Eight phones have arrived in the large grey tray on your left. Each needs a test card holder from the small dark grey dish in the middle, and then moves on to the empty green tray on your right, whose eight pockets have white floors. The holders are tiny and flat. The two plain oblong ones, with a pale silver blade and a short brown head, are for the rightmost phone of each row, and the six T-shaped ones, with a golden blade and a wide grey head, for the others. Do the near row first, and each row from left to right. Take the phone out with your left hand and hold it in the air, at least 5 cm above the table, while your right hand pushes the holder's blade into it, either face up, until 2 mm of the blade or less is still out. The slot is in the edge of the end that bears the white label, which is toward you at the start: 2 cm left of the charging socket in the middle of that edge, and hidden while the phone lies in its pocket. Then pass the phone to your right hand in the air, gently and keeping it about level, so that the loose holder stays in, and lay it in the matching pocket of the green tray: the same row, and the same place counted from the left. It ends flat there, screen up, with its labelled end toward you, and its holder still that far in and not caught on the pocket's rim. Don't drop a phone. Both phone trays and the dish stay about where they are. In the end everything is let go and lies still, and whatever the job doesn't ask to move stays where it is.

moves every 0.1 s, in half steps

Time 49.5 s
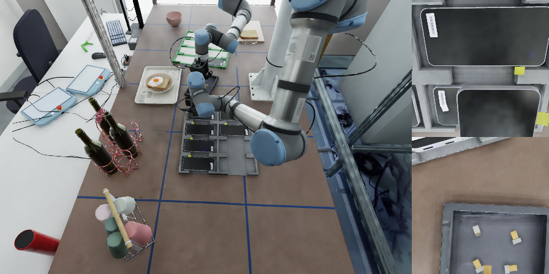C555 R495735522500600499403500526012 L491731465502594535400500505076

R521448341500450500500
R519456362500458500500
R512468394500470500500
R507480421500482500500
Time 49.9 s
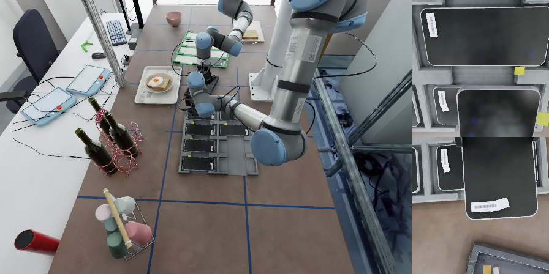C555 R498730504500600499400500508012 L491731465502594535400500505076

R501488446500490500500
R498494462
R495496470
R496496476
